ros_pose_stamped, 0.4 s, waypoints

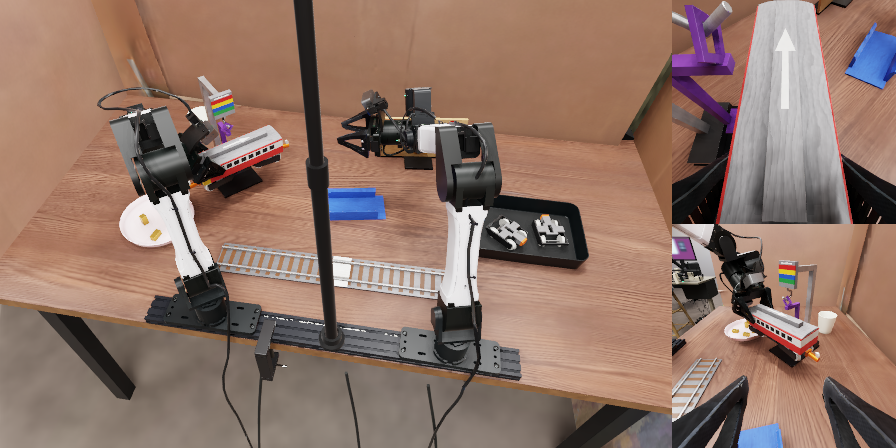R 415 35 219, 1 99 -14, 100 0 0, 54. L 346 349 141, 57 -52 -64, -71 -70 -5, 69. Camera -472 -96 919, 65 11 -75, 17 -99 0
right_pose: {position: {x: 0.4152, y: 0.0348, z: 0.2194}, orientation: {x: -0.535, y: -0.533, z: -0.465, w: 0.462}}
right_gripper: {position: 0.0541}
left_pose: {position: {x: 0.3459, y: 0.3491, z: 0.1409}, orientation: {x: 0.831, y: -0.357, z: 0.402, w: 0.143}}
left_gripper: {position: 0.0687}

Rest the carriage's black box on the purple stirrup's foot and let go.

right_pose: {position: {x: 0.4151, y: 0.0347, z: 0.2192}, orientation: {x: -0.534, y: -0.534, z: -0.465, w: 0.462}}
right_gripper: {position: 0.0542}
left_pose: {position: {x: 0.3616, y: 0.3652, z: 0.1324}, orientation: {x: 0.835, y: -0.351, z: 0.395, w: 0.155}}
left_gripper: {position: 0.0272}
